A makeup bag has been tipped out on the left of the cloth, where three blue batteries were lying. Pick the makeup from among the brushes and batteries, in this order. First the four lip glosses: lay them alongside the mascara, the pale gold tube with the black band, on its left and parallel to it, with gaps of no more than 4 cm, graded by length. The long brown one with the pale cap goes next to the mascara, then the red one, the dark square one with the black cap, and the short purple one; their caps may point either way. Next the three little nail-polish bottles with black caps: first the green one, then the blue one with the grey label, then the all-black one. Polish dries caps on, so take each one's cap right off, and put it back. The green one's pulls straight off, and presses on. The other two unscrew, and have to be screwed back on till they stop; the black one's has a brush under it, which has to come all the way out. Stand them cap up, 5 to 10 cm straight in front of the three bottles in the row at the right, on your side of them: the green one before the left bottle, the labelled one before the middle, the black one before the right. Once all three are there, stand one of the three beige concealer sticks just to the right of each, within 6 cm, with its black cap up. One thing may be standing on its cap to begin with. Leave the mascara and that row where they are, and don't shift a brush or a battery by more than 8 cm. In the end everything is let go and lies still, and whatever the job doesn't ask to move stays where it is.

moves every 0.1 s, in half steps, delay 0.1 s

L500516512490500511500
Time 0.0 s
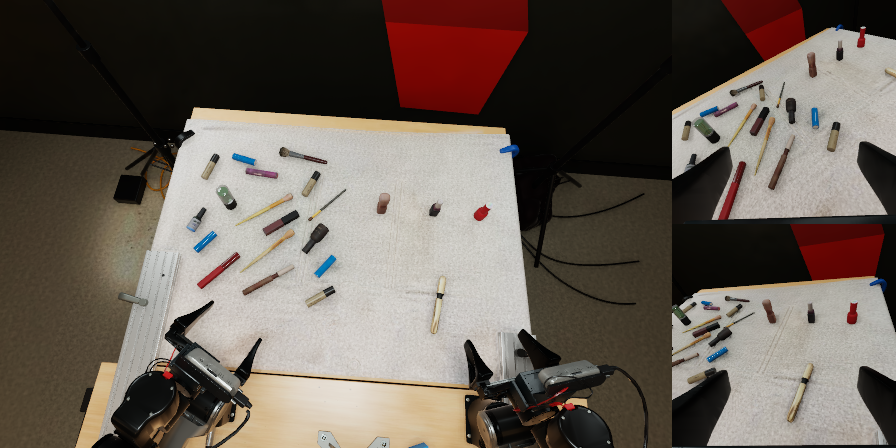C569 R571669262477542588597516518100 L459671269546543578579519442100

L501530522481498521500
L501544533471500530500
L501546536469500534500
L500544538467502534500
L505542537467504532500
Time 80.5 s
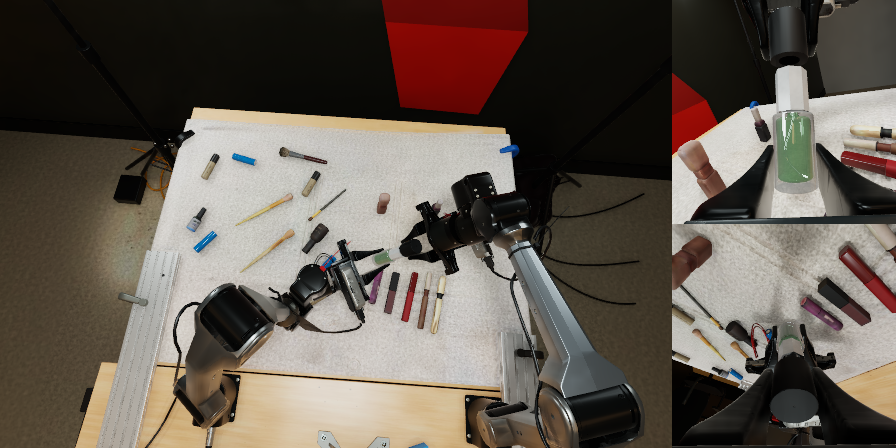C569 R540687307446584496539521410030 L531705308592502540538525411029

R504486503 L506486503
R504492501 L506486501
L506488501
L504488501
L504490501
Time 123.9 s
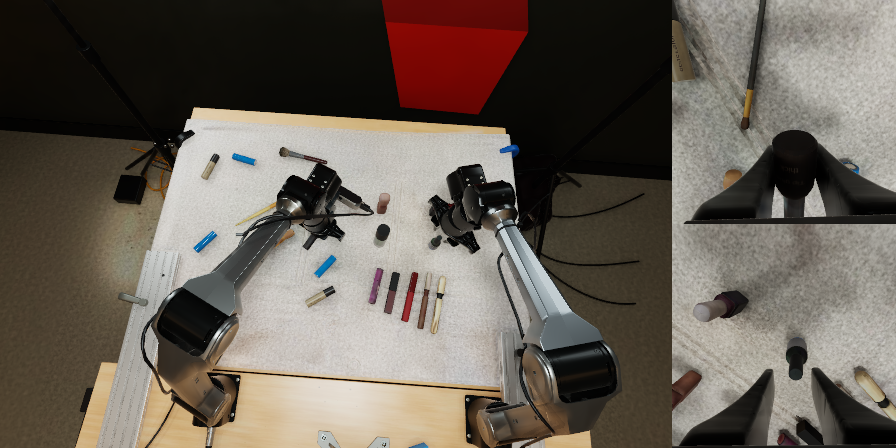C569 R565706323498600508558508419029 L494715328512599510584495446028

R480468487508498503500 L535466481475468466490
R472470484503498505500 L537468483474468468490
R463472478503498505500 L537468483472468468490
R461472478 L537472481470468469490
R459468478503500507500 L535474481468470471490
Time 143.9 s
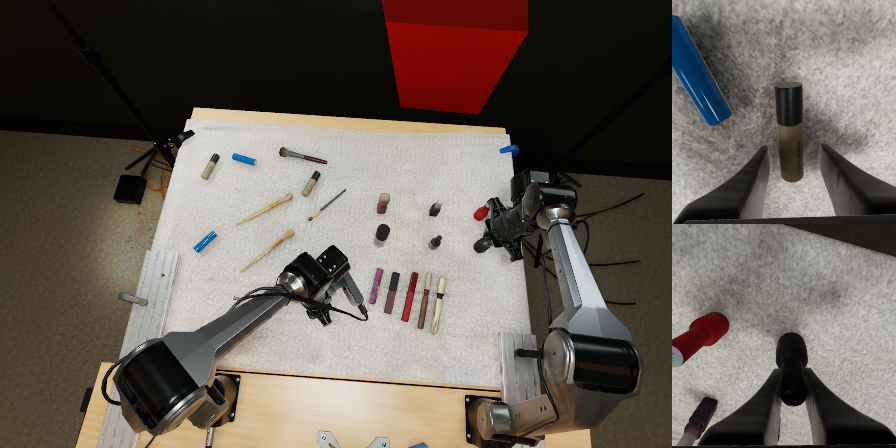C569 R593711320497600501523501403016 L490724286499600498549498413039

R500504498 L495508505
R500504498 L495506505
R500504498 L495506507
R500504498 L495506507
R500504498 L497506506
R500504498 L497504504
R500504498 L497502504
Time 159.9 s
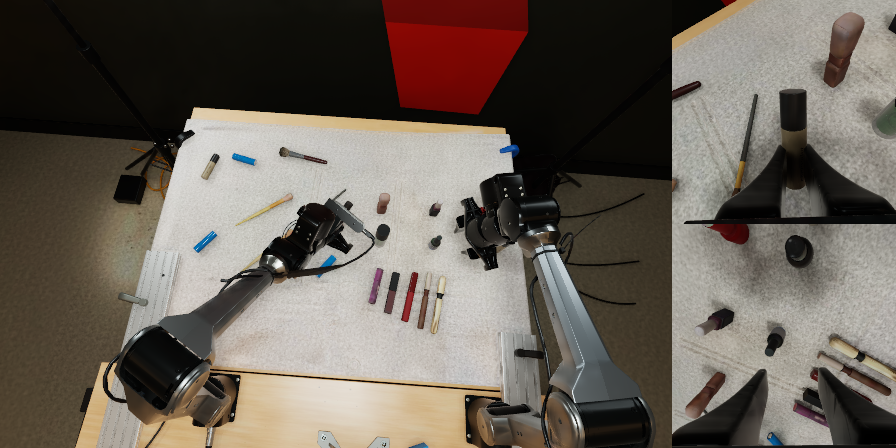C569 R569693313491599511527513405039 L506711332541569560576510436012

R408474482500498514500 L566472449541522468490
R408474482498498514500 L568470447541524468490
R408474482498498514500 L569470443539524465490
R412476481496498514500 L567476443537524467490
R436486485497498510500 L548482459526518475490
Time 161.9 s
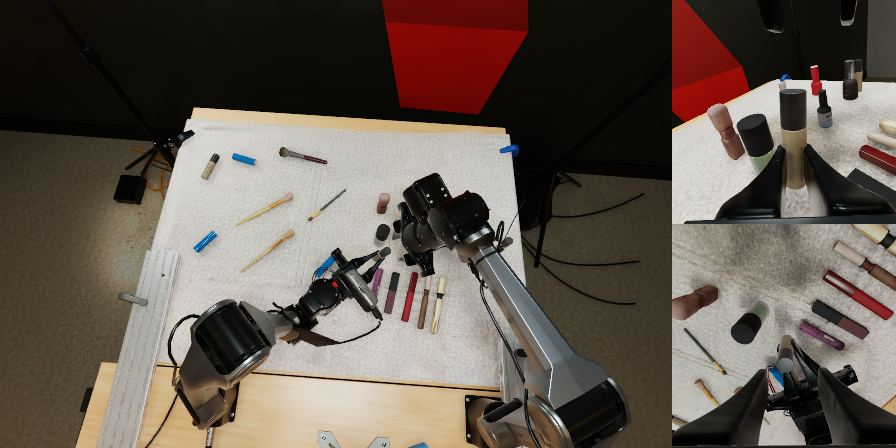C569 R536687308481598506528511405039 L529708310577511563561517423012

R489500494 L510496489502506498490
R489500494 L507496491
R490500497 L505496495
R494500497 L503498496
hold
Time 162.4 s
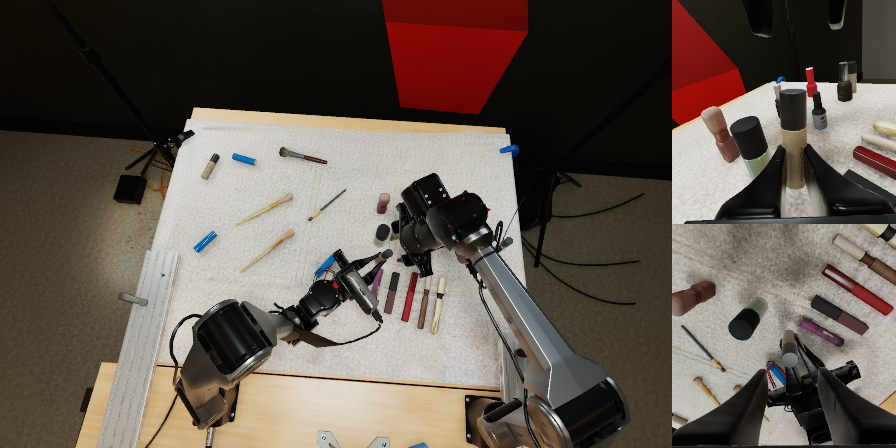C569 R534687307479598505528511405039 L530708309578510562560517422012

hold
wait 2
R494520501
R488540502
R483560504
R483570506
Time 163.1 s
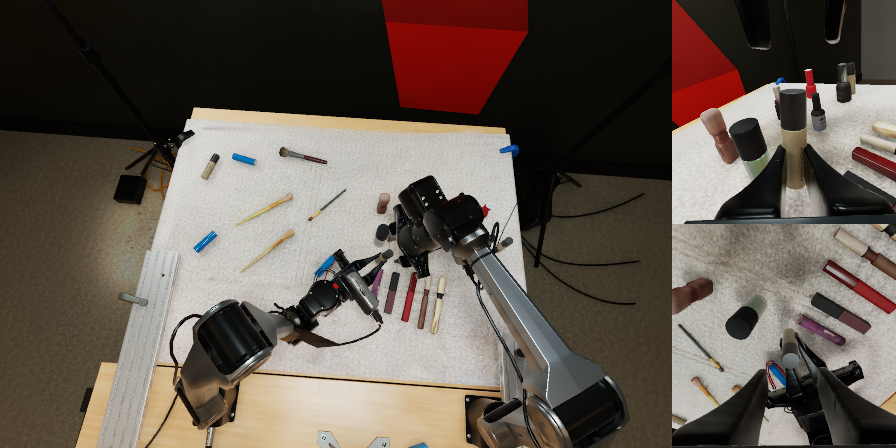C569 R533689307479598505528511405039 L530708309578510561559517421012

R487562506
R489548506
R493528505
R497514504
R500508502
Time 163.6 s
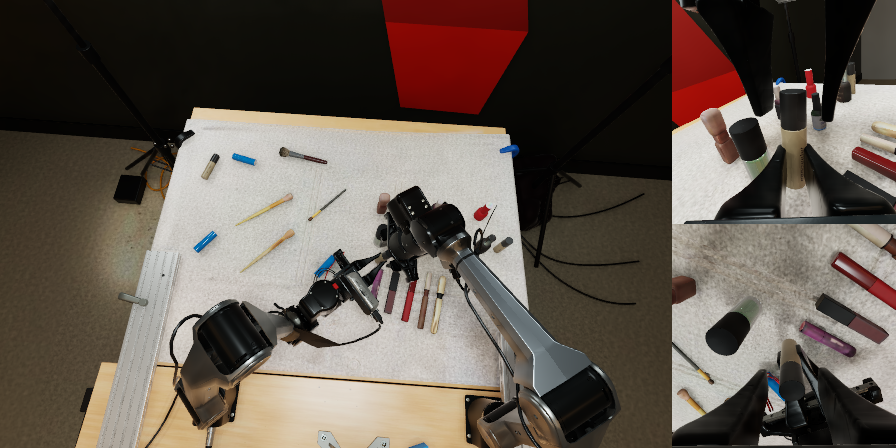C569 R531699307479598504528510405039 L530708309578510561559517421012

R502506502
R502506500
R502506500
R502506500502502498461
R502502500502502500461
R500500500502500500476
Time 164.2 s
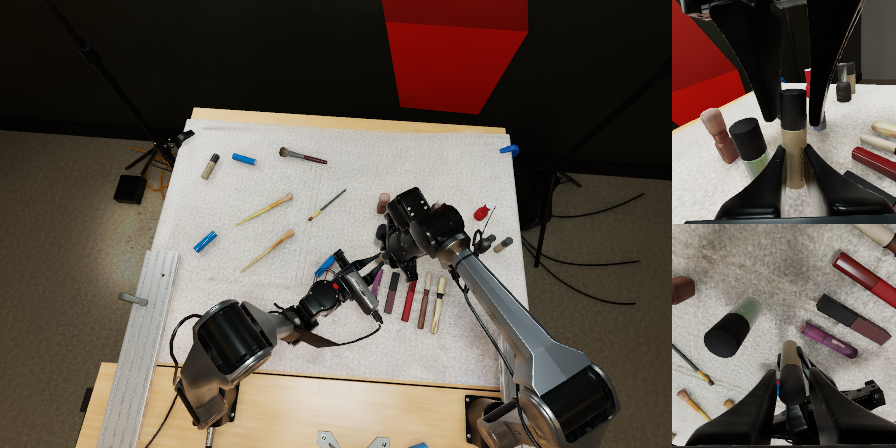C569 R530700307478598504528510405021 L530708308578510561559517421012

R500498500500500500484
R502498500500500500484
R502498500500500500484
L502498502500500498526
L502498502500500498526
L502498502500500498519
hold
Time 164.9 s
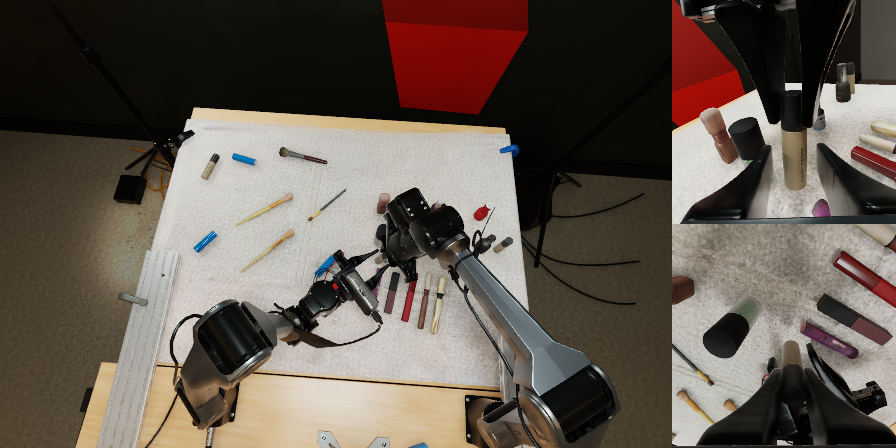C569 R530700307478598504528510405017 L530708308578510561559517421035

hold
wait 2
R519488507504502499490 L479498489497498504500
R537480511508502497490 L457496478495498505500
R560474519513502494490 L433498474492494511500
R579472526513502492490 L418500478490492515500
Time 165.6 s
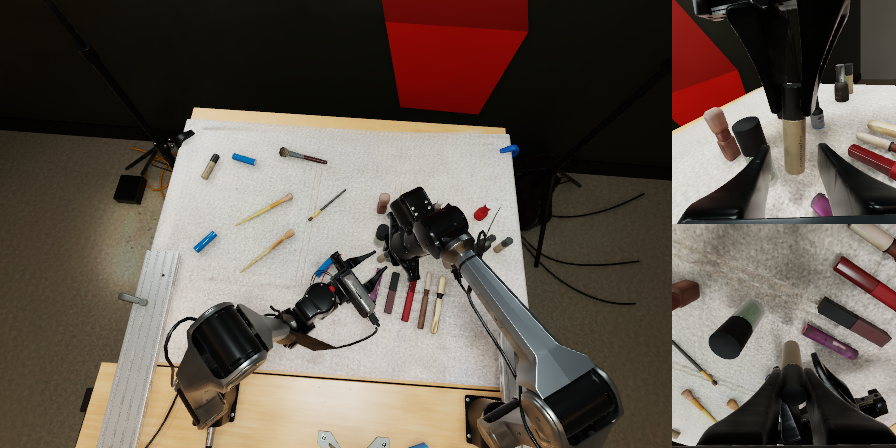C569 R533699308478597506527512405017 L527706306578511561559517421036

R587476527514504490490 L413504489489486517500
R589478527514504488490 L409506499489484519500
R589480525512502488490 L410508509489482521500
R589480525512502488490 L409510515489480521500
R589482525510502487490 L410512521487478520500
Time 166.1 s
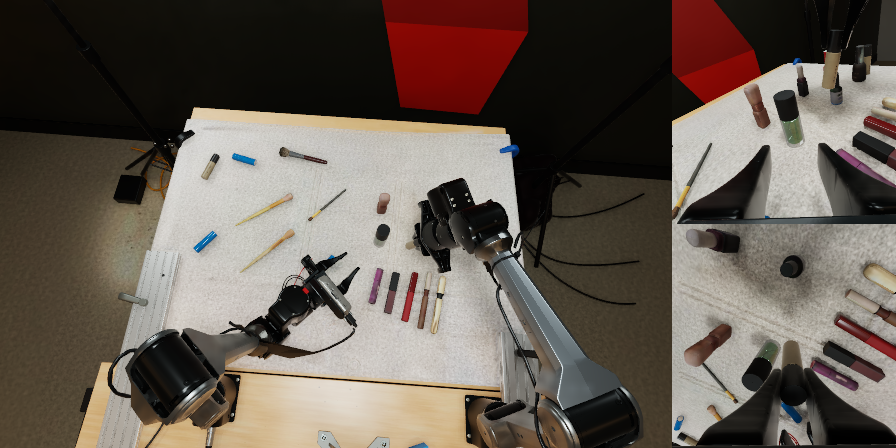C569 R547694313483597515525519405017 L512705305572520567564518426036

R589484525510504485490 L412512524487478520500
R589490525506504485490 L415512528485478520500
R589494527504502484490 L417514530485478520500
R585508527500502484490 L418516533483478520500
R581524528496502483490 L422512537483476520500
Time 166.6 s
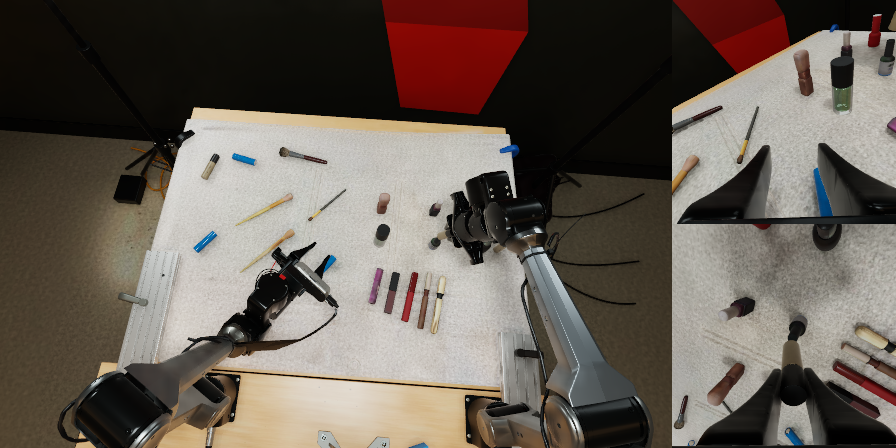C569 R564692318491598520524522405017 L495705312557534575574520435036

R558554519486500486490 L425506542483478518500
R539574512479500491490 L425504544481478517500
R521584507477498495490 L425504544479478517500
R512586504475498494490 L427504544477478517500
R507574505479498495490 L429504544475480517500
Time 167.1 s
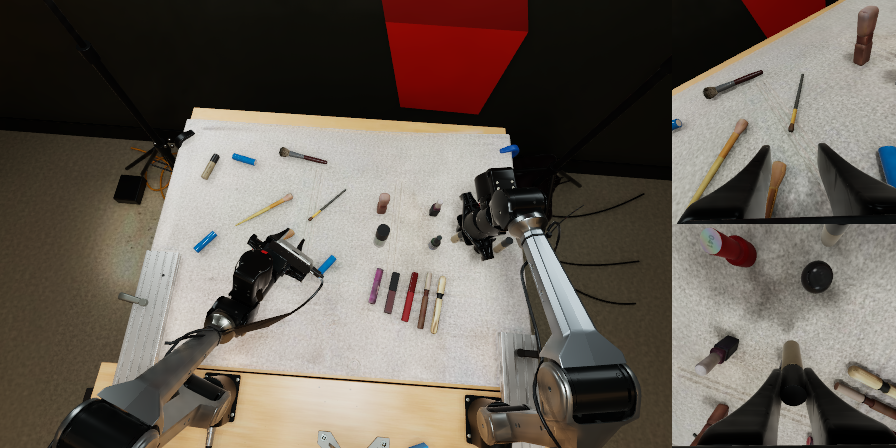C569 R575704321498600509525509404017 L478707322537550578582521447036

R507562505484500496490 L429504546475482517500
R505536505490500497490 L429506546471482516500
R505516505 L431512544469484516500
R505504507 L433516543465484515500
R505502505 L433516543466486513500
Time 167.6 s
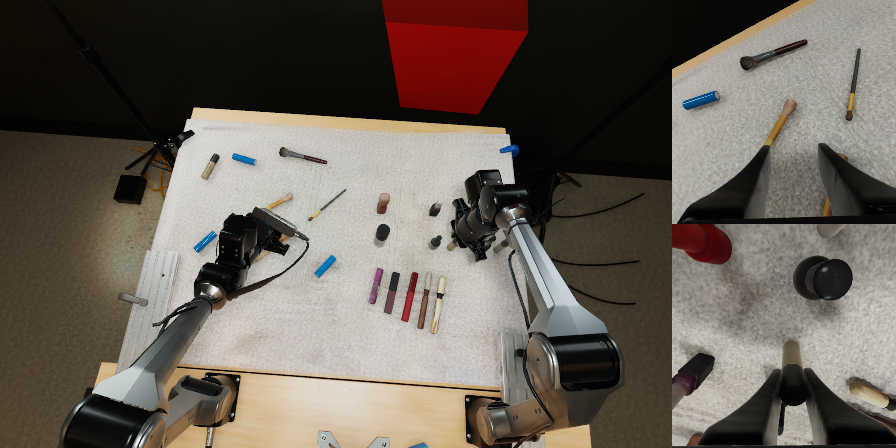C569 R575713320498600500525500403017 L464706333521566572587521456036

R505504505 L431514543464486511500
R506502503 L431512543464486511500
R504502501 L431512541464488509500
L433512541464490509500
L431512541465490507500
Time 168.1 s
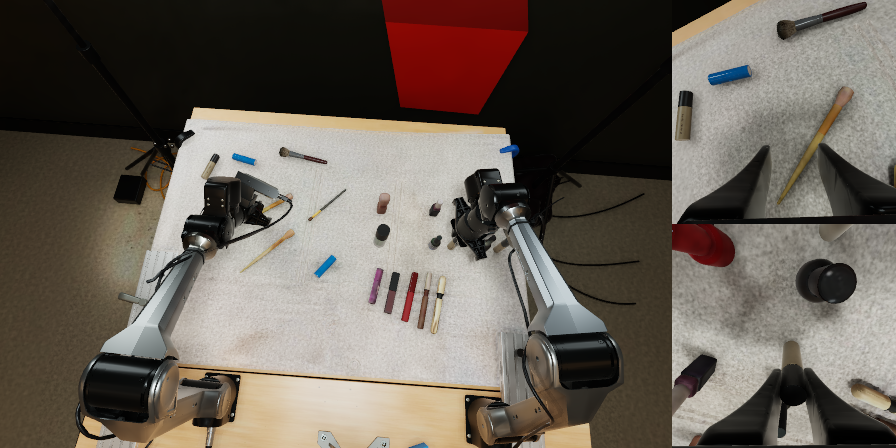C569 R575713321499600500525500403017 L451707344509581558590518461036

L434512539465490505500
L434510537465492505500
L434508537467492503500
L434508537467494501500
L434508537467494501500
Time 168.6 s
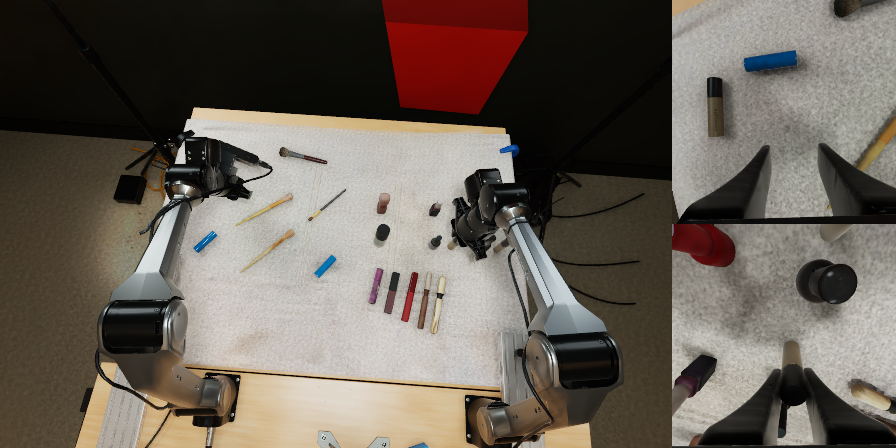C569 R575713321499600500525500403017 L437709356503592540593512465036

L434508537470494500500
L436508535472496500500
L436508535476496499500
L436508535478496499500
L446514526480498499500
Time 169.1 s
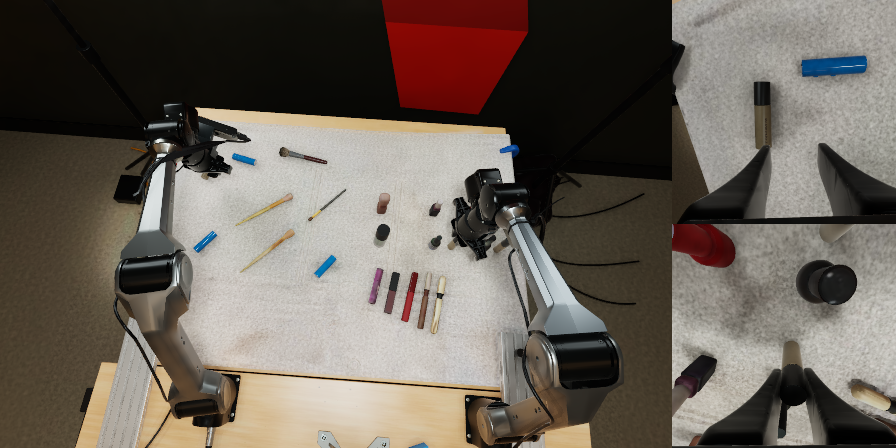C569 R575713321499600500525500403017 L424711367501597524595507469036

L457520518484498498500
L475532504486500498500
L490538497486502498500
L501538494488504498500
L503532492490504499500
